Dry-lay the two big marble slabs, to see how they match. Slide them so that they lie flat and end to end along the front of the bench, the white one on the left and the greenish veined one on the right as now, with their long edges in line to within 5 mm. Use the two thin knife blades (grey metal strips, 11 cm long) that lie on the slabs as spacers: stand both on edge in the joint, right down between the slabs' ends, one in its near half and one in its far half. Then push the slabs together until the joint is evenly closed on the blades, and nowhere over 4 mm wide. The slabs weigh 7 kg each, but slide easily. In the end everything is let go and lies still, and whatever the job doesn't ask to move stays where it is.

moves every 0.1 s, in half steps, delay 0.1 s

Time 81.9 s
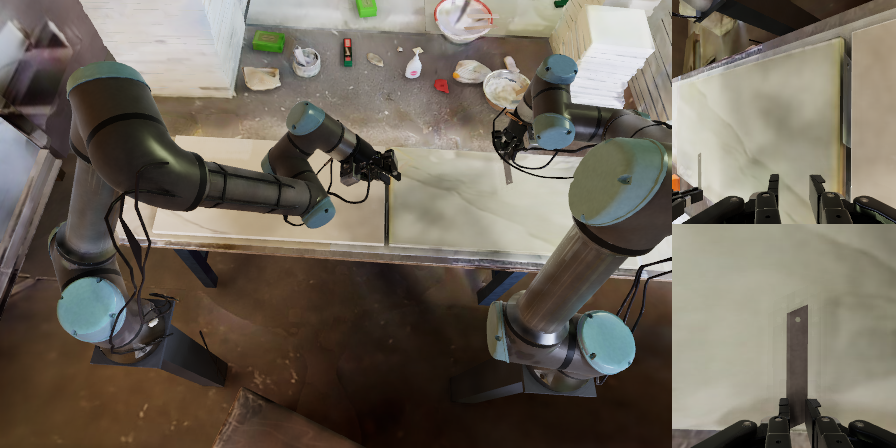C565 R620756425500600500400500503017 L542745401570571495429571505028

R500486500
R500486500
R498486502
R498488502
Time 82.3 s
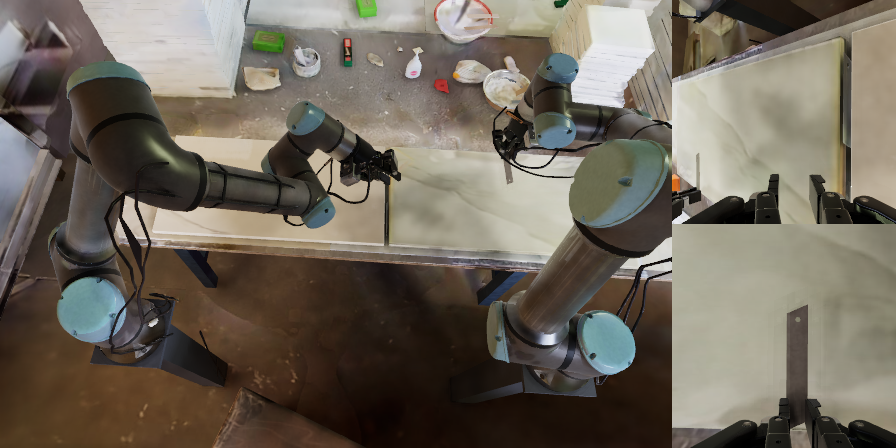C565 R620755425500600500400500503017 L542745401570571495429571505028

R498490502
R500492502
R500494502
R500494502
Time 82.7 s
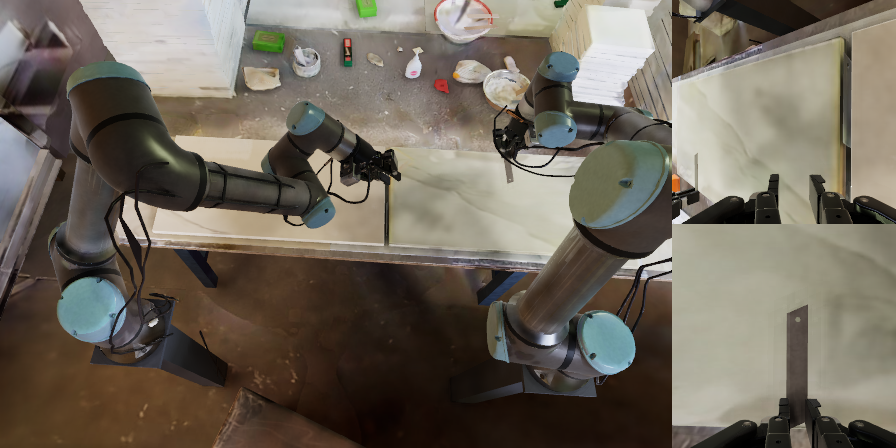C565 R620754425500600500400500503017 L542745401570571495429571505028

R500496500
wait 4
R486502501500500504490
R450510501503502514490
R398518500507502527490
R337524496510504543490
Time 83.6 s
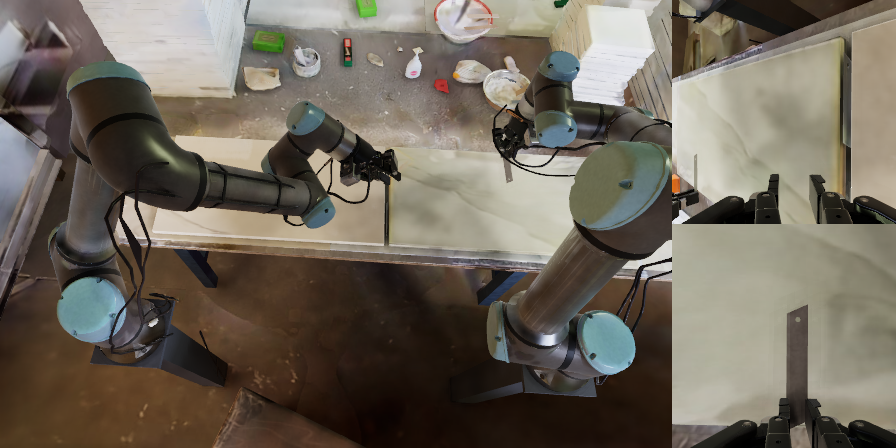C565 R617754425497600501400497503017 L542745401570571495429571505028

R280524487512504559490
R236516476511504573490
R287510477508502560490
R273496462504502566490
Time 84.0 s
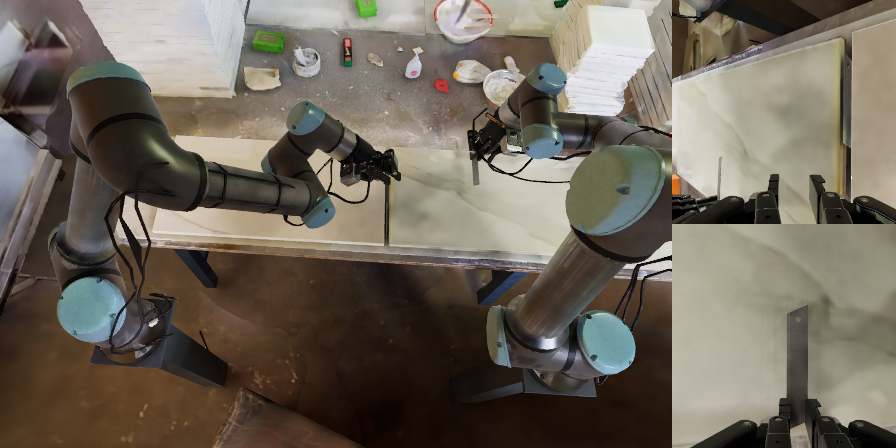C565 R591757424473596506404473504017 L542745401570571495429571505028

R270482446503500568490
R260468431499500574490
R269456422497498573490
R299452421494496565490
